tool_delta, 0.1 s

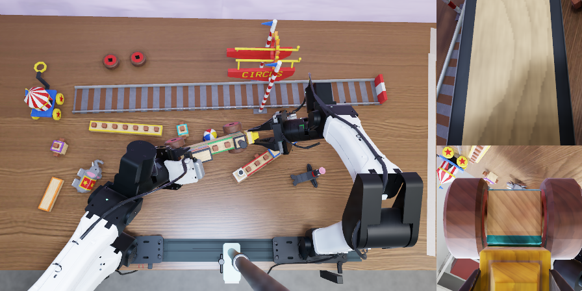R 111 756 248, -89 45 1, 24 49 -83, 30. L -60 745 191, 59 60 54, 25 50 -83, 31. Camera 912, 2 96 28, 100 -2 0

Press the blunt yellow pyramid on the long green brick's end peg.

R499500503500497501470 L500500500500500500469
